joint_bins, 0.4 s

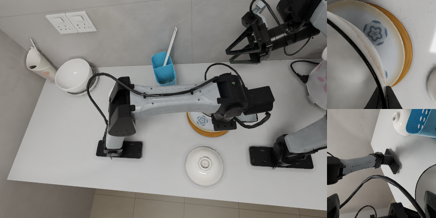R joints 8 90 86 -89 -70 -20, 237 -114 303, -15 93 -34, 35 -28 -90, 88. L joints -79 119 108 -75 -11 5, 107 -94 131, 19 -3 -98, -98 -11 -19, 6. Camera -114 -9 727, 39 18 -90, 8 -98 -16

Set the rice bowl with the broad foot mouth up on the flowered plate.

128 128 129 128 128 127 230 128 130 130 126 128 128 0
